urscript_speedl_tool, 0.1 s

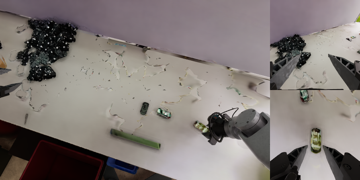R 314 827 202, -27 94 20, 60 0 80, 44. L -478 651 364, 58 55 60, 72 1 -70, 83. Camera 848, 0 90 43, 100 0 0

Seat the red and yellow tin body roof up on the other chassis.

speedl(in_tool([-0.005, 0.001, 0.011, 0.02, -0.02, 0.03]), a=5) # right
rq_move(192) # right
speedl(in_tool([0.000, 0.000, 0.000, 0.00, 0.00, 0.00]), a=5) # left
rq_move(0) # left
